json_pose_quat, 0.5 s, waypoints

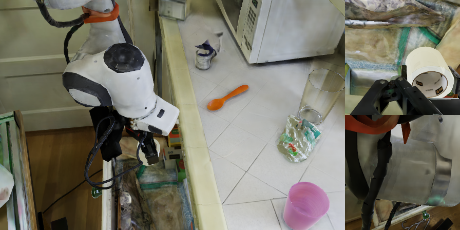R 388 -17 -37, 12 12 -99, 5 99 12, 58. Camera 239 -527 641, 27 64 -72, 92 -39 0
{"arm": {"position": [0.388, -0.017, -0.037], "rotation": [0.060, 0.029, 0.996, 0.061], "gripper": 0.058}}

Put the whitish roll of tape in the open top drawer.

{"arm": {"position": [0.399, -0.022, -0.118], "rotation": [0.079, 0.033, 0.995, 0.055], "gripper": 0.018}}
